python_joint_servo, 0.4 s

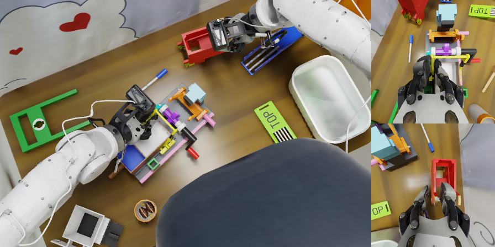R joints -12 -41 3 -64 -53 -55 6, 530 -233 125, 20 60 -78, 98 -13 16, 29. L joints 14 -49 13 -94 27 -9 -12, 419 15 112, 26 -72 -65, -94 -33 0, 6. Camera 179 25 1030, 20 -9 -98, -42 -91 0
right.servo_j([-0.215, -0.722, 0.051, -1.114, -0.931, -0.954, 0.109])
right.gripper.move(0.029)
left.servo_j([0.252, -0.861, 0.234, -1.649, 0.466, -0.158, -0.211])
left.gripper.move(0.006)

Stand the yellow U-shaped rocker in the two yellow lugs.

right.gripper.move(0.028)
left.servo_j([0.280, -0.853, 0.240, -1.631, 0.497, -0.167, -0.141])
left.gripper.move(0.000)
